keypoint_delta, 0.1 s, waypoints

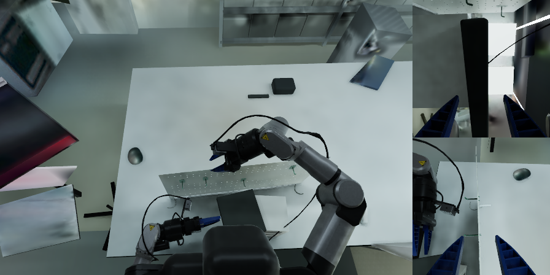R 34 882 355, -67 74 -7, -10 1 99, 40. L 53 1084 181, 98 0 22, 0 -100 0, 56. Camera 1303, 0 88 47, 100 -1 0

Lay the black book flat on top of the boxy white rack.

R500500500501500495499500504 L486489498501496500500505499
